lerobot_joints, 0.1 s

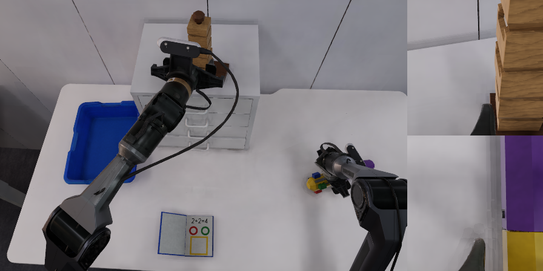R joints 1 117 -58 -48 34 112, 356 -389 28, 13 -37 -92, -94 -34 0, 70. L joints -35 104 -109 33 38 -35, 494 55 448, 89 -21 -40, -23 -97 0, 70. Camera 1 7 1014, 46 4 -89, 2 -100 -4
{"right_j1.pos": 1.0, "right_j2.pos": 117.4, "right_j3.pos": -57.6, "right_j4.pos": -47.8, "right_j5.pos": 34.2, "right_j6.pos": 111.6, "right_grip.pos": 71, "left_j1.pos": -35.1, "left_j2.pos": 104.5, "left_j3.pos": -109.5, "left_j4.pos": 32.8, "left_j5.pos": 38.2, "left_j6.pos": -35.5, "left_grip.pos": 70}

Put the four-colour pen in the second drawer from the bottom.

{"right_j1.pos": 1.0, "right_j2.pos": 117.4, "right_j3.pos": -57.6, "right_j4.pos": -47.8, "right_j5.pos": 34.2, "right_j6.pos": 111.6, "right_grip.pos": 68, "left_j1.pos": -35.1, "left_j2.pos": 104.5, "left_j3.pos": -109.5, "left_j4.pos": 32.7, "left_j5.pos": 38.2, "left_j6.pos": -35.5, "left_grip.pos": 67}
